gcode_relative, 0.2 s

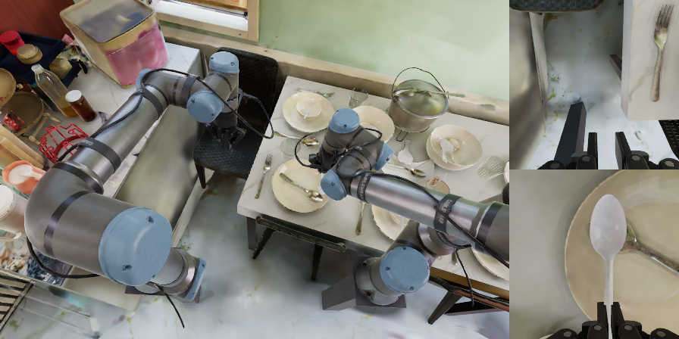R 365 -200 110, 3 0 -100, 7 100 1, 7. L 375 149 233, -14 4 -99, -27 -96 0, 19. Camera -177 30 1049, 49 2 -87, 5 -100 0

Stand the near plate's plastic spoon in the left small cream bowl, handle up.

T1 G91 G1 X43.8 Y-11.4 Z17.0 A0.2 B-1.8 C10.1 S0.0
T2 G91 G1 X0.0 Y0.0 Z0.0 A0.0 B0.0 C0.0 S19.0
